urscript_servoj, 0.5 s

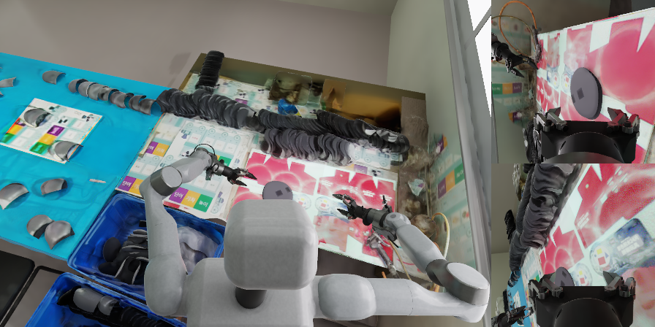R joints 39 -2 -109 89 151 -30 -12, 468 -398 109, 62 54 -57, -43 -37 -82, 89. L joints -28 -74 117 -48 31 -46 -44, 580 -1 106, -9 -82 -57, 6 56 -82, 89. Camera -125 -8 1347, 55 2 -84, 1 -100 -2
servoj([0.6837, -0.0355, -1.9046, 1.5601, 2.6438, -0.5199, -0.2062]) # right
rq_move(1) # right
servoj([-0.4834, -1.2871, 2.0457, -0.8398, 0.5489, -0.8072, -0.7722]) # left
rq_move(1) # left

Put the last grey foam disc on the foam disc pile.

halt
